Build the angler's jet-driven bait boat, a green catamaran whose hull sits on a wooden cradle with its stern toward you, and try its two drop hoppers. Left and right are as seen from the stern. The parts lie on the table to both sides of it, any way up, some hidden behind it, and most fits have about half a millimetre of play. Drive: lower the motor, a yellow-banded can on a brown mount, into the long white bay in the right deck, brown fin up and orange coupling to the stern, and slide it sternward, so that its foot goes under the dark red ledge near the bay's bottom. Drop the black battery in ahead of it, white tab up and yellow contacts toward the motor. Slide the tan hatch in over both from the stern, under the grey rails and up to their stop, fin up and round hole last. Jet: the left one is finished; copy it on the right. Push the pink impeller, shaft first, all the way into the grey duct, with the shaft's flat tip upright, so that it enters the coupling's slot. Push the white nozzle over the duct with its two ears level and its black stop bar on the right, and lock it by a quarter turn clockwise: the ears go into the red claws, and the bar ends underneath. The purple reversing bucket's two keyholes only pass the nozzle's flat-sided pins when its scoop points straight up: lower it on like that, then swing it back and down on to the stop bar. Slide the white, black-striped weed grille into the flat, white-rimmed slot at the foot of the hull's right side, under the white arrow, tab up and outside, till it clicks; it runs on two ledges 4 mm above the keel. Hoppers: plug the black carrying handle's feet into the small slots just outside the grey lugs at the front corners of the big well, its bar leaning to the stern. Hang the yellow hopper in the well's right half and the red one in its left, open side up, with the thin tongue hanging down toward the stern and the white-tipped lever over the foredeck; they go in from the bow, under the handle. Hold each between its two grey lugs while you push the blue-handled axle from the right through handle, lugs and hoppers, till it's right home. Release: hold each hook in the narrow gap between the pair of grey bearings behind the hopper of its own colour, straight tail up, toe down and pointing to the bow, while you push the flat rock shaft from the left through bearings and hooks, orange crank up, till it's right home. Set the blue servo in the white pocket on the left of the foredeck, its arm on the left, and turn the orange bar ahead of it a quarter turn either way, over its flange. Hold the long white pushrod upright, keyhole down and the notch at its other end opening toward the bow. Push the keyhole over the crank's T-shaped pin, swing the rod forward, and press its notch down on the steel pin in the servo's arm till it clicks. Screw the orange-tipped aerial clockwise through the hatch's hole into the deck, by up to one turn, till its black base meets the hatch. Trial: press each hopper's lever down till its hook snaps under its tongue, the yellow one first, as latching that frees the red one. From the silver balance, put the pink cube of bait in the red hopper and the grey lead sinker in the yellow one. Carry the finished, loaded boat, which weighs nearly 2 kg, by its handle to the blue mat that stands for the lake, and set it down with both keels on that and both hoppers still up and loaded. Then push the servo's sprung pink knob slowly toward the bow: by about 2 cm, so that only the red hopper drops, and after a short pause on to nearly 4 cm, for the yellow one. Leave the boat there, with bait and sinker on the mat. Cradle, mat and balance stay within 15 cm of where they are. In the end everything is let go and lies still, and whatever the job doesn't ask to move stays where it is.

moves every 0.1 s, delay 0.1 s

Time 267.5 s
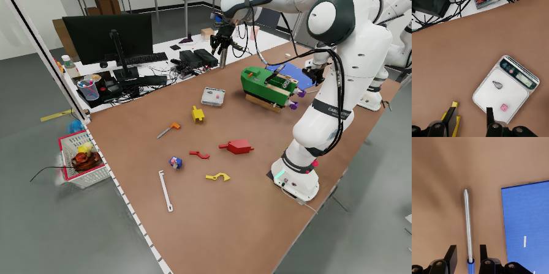C547 R722670551541590518460499592030e779527523 L519605505472594518587517547038e594527388

L483510495495508493500
L482513494495508493500
L482515494495509493500
L479520491494510492500
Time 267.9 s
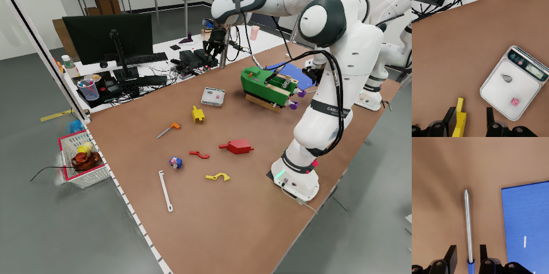C547 R722670551540590518460499592030e779527523 L510613500478597513589514543038e589529392

L485513495496508493500
L485516495496508493500
L486519495496508492500
L485524493496509492500
